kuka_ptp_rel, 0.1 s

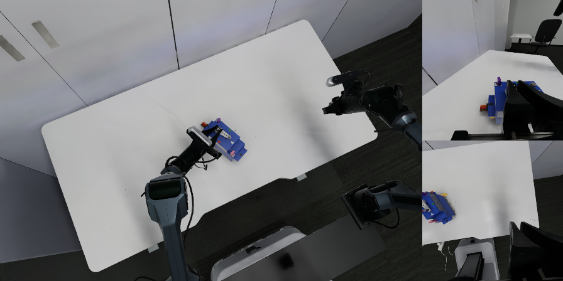R joints -8 80 -48 0 42 -1, 300 -343 277, 31 -5 -95, -11 -99 2, 16. L joints -17 145 -68 54 -66 -12, 417 6 136, 38 -89 -24, -92 -39 -1, 14. Camera 132 192 1229, 23 -13 -96, -43 -90 2

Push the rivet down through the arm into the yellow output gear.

R: GRIP(17.1)
L: PTP_REL {A1 0.00, A2 0.25, A3 -0.08, A4 -0.06, A5 -0.03, A6 -0.04}
L: GRIP(0.0)
